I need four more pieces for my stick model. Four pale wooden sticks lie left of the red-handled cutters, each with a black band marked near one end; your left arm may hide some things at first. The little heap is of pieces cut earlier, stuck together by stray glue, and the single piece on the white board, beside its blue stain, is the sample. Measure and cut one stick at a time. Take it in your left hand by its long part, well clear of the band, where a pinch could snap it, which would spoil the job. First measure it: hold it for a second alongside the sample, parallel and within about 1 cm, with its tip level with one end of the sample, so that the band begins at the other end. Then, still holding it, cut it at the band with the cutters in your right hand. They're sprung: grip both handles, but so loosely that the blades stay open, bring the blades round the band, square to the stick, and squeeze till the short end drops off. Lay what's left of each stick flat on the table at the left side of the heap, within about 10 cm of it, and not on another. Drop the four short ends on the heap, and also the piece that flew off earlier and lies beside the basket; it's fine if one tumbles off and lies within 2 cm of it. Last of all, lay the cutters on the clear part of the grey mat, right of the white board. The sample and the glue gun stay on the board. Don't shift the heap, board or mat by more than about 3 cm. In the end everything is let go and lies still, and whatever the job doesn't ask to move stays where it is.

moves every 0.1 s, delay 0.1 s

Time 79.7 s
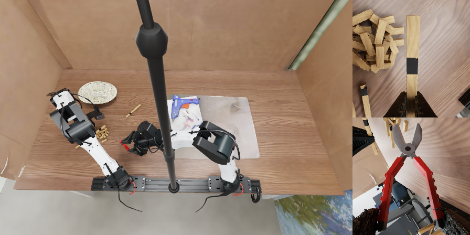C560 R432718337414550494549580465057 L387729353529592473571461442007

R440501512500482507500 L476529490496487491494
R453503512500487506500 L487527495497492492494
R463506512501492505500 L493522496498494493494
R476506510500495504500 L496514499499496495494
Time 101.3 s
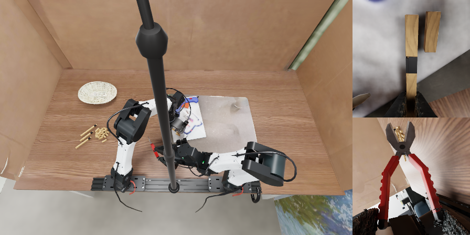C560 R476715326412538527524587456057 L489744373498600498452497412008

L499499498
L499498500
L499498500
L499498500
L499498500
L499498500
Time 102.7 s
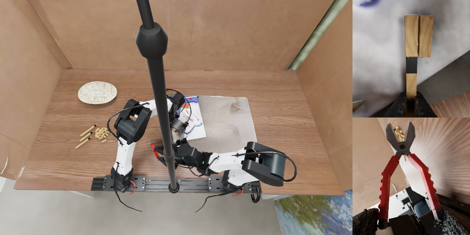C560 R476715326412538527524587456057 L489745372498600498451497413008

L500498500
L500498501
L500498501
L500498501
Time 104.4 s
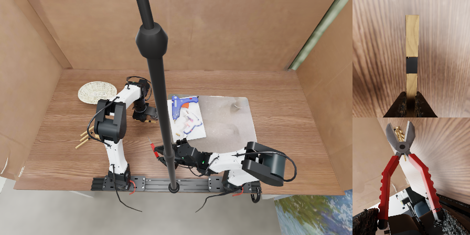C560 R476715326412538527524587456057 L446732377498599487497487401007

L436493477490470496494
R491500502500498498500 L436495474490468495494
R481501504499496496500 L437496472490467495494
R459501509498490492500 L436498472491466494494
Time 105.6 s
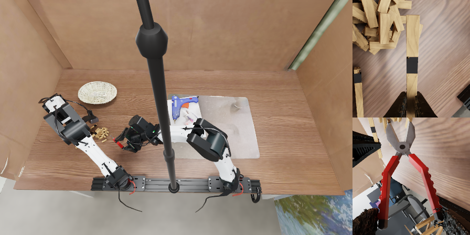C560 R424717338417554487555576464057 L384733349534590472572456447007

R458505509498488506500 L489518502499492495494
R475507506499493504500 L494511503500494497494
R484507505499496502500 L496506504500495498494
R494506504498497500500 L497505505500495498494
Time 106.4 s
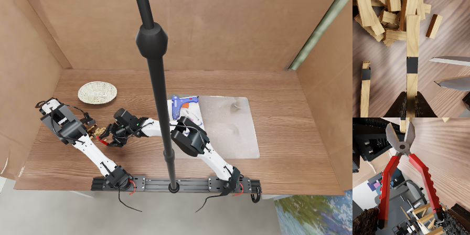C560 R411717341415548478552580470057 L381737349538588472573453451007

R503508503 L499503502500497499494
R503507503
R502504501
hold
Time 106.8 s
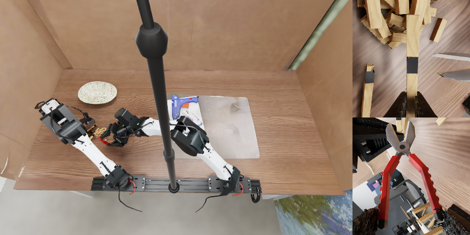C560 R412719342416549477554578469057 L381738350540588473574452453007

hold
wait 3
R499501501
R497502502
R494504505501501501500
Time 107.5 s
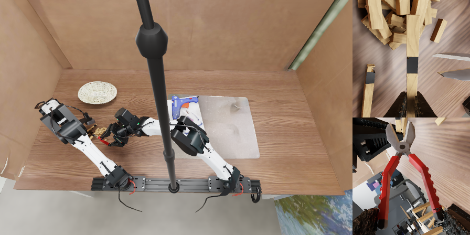C560 R411719342416548477554579469057 L381738350540588473574452453007

R492506506
R493507506
R493505507
R493503507
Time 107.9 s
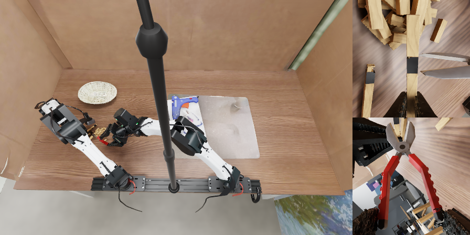C560 R409721343416548477554578469057 L381738350540588473574452453007

R492502508
R494503507
R495504506501501501500
R496505505
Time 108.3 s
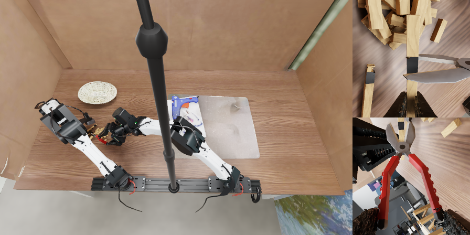C560 R407722344415548477553579469057 L381738350540588473574452453007

R497503504
R498501504
R498498504
R498498503
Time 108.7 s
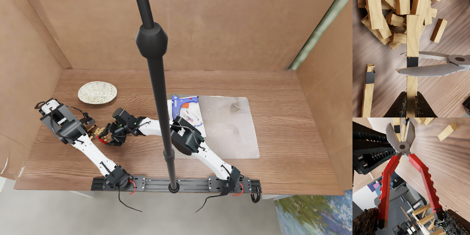C560 R407723345415548477553579469057 L381738350540588473574452453007

R498499503
R499499503
R499499503
R499500502
R499500502
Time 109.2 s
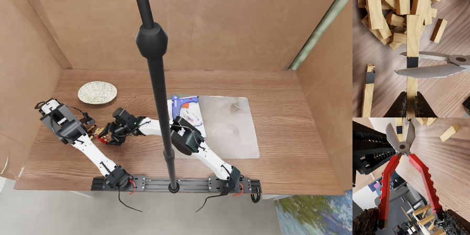C560 R407722345415547477552579469057 L381738350540588473574452453007

hold
hold
hold
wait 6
R500500500500500500469
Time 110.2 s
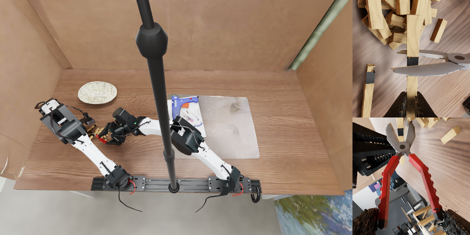C560 R406723346415548478552580469057 L381738350540588473574452453007

R500500500500500500469
R500500500500500500484
R500499500500500500493
R500499500500500500493
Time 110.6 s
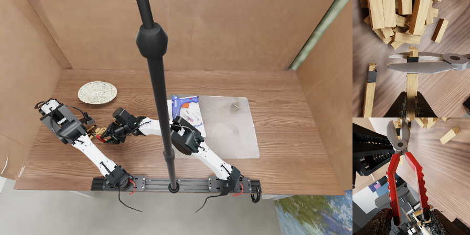C560 R406723345415548478552579469034 L381738350539588473575452453007

R500499500500500500493
hold
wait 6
R500499500500500500523
R500499500500500500523
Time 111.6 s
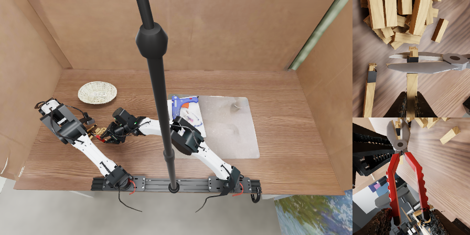C560 R406722346415547478552580470044 L381737350540588473574452453007

R501501499500500500512
R501502499
R501502499
R501502499
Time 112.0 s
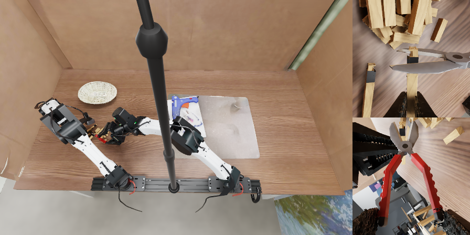C560 R406722346415547478552580470057 L381738349540588473574452454007

R502500497
R502498496
R505493491
R509487487500499500500
R515476482 L496498506503502503494
R520467479500498500500 L492495512506503507494
R527460480503498502500 L484492527512506515494
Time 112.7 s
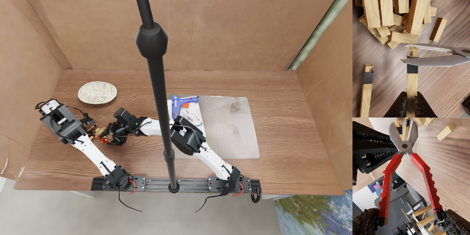C560 R410721344415549479553579469057 L381739350539588474575453453007

R532456482506498503500 L478487538517509521494
R547463494512500503493 L480486548518511523494
R559472506517503502493 L483488552518512522494
R569483515521505500495 L487496550515512519494
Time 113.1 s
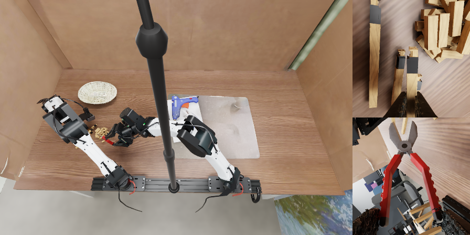C560 R424713339415550482553581476053 L374740364516598488577480439007

R574490526524507499500 L489502548513511517494
R575492528526507499500 L493504536509509513494
R575493526527507499500 L497507525505507508494
R575494525527507498500 L501510510500504503494
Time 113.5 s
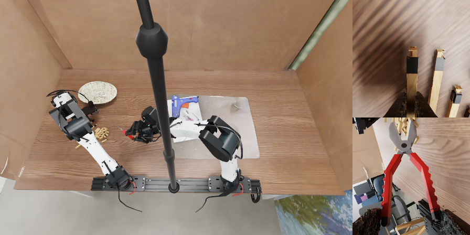C560 R449712348416555501554583489053 L371743377501600500572499430007

R575494524528508498500 L503512503498502500494
R575495525528509497500 L503511501
R576496524528510496500 L503507502
R576497524528512494500 L502503503
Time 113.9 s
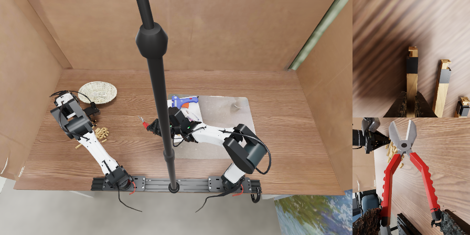C560 R475711356419553525556583506053 L371747376502600497571496430007

R576498524529513492500 L502501504
R576501525527515490500 L501500504501501501514
R576506526526516488500 L501500504501501501514
R575512527523517484500 L501497505501501501511
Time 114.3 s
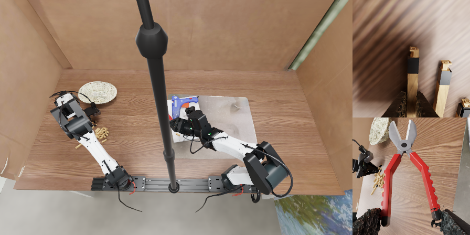C560 R500710364430548553564575517053 L371747376502600497571497430020

R574517527519518482500 L501493505502501502500
R573518528516518479500 L499483508504501504500
R574519528514518478500 L497473510506501505500
R573520525511517476500 L493459511509501508500
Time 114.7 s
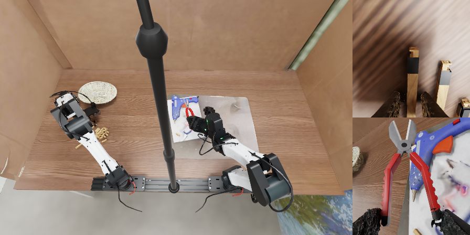C560 R524715375453548574580558513053 L371747376502600497571497430021

R571523522507517475500 L489445513512500511500
R567531515501515474500 L485436512514499512500
R565534510498513474500 L483435510514499513500
R562536505496511474500 L486447508512499511500
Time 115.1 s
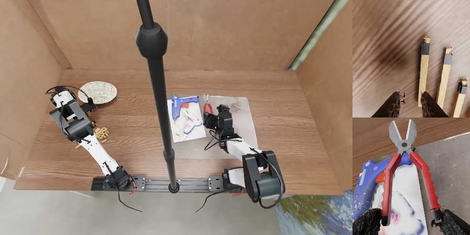C560 R547722383481552583593537499053 L369733379493599507571510430021

R560537503494510473500 L486456505510498509500
R556538500491508475500 L489468505507499507500
R552536499490507477500 L491475505506499505500
R538528498491505483500 L493477506506500505500
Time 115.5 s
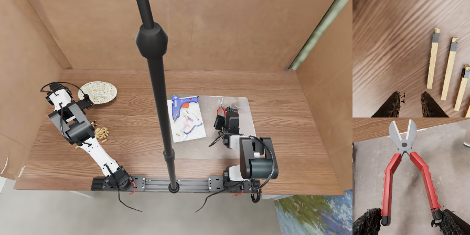C560 R566735383504562578598512486053 L367728379490599511571515431021

R524522499493502488500 L493477506506500505500
R512514500495501493500 L493477506506500505500
R506510500496500496500 L493477506506499505500
R503505501 L494480506505499504500
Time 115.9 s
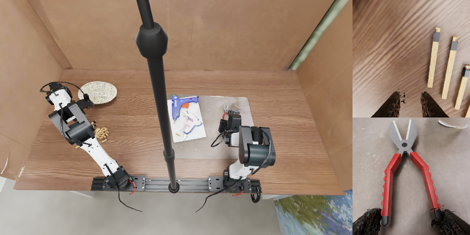C560 R571742382511568573599502484053 L367726380488598513571517431021

R502502502 L495487505504500503500
R502500502 L496493504
R502498503 L498497502
R502498503 L500499501
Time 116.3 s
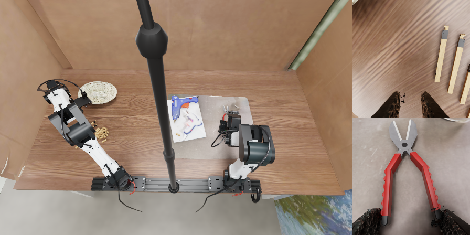C560 R571743381511569572599501485053 L365723381485598516570521432021

R502498503 L500499501
R502498503
R501498502
R501498502
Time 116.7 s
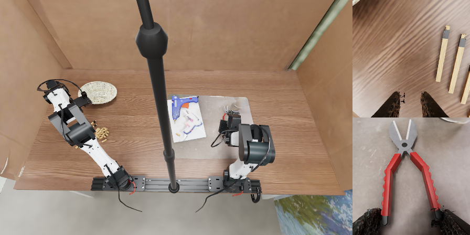C560 R572743382511569572599500484053 L365722381485598516570522432021

hold
hold
hold
hold
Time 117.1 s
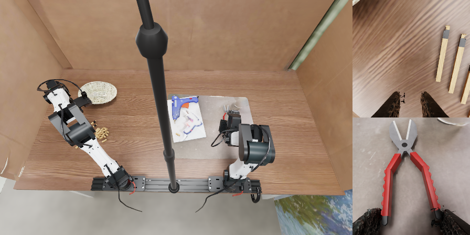C560 R572743382512568572599500484053 L365722381485598516570522432021

R500500500500501500528
R500500500500501500528
R499500500500500500513
hold
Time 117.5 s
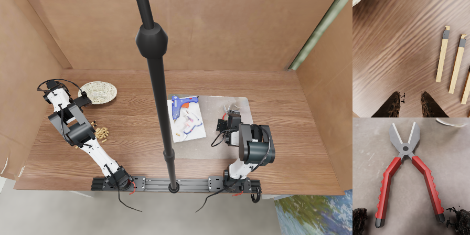C560 R572743382512568572599500483080 L365722381486598516570522432021

R498501499
R498501499
R499498500501500501500
R500494501
R500486503505500500500
R499476507508500500500
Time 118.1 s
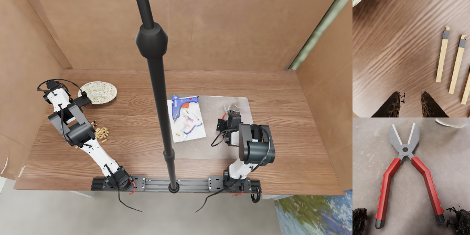C560 R572742383512567573599500483080 L365722381486598516570522432021

R499465506512500499500
R500459503514500499500
R500457496515500499500
R499461489514500499500
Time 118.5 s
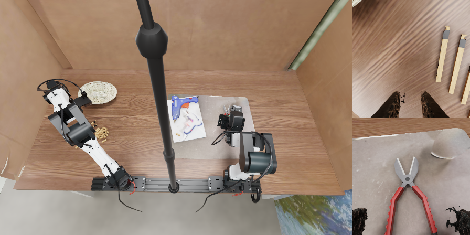C560 R573728386514554583598502483080 L365722381486598516570522432021

R499474486510499499500
R499485488506499500500
R498498489
R497504491
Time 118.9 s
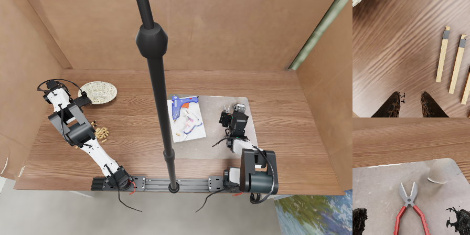C560 R573718385514543589598503483080 L365722381486598516570522432021

R497508491
R498510491
R498510491
R497510491
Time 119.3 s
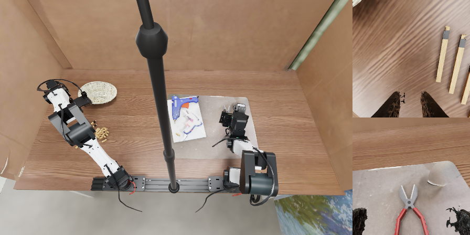C560 R573718385514543589598503483080 L365722381486598516570522432021

R497507493
R498503496
R499501498
hold
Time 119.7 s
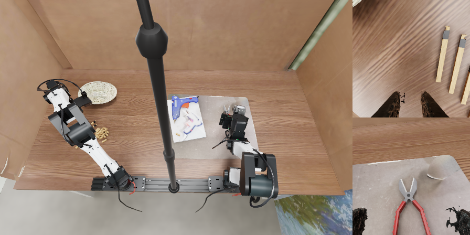C560 R573719383514545588599503483080 L365722381486598516570522432021

hold
hold
hold
hold
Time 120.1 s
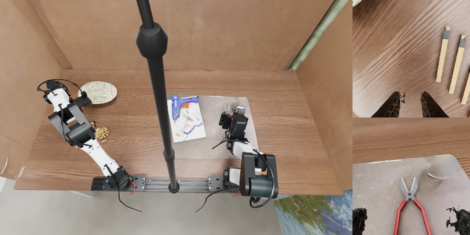C560 R572720383513545588599503484080 L365722381486598516570522432021

hold
hold
hold
hold
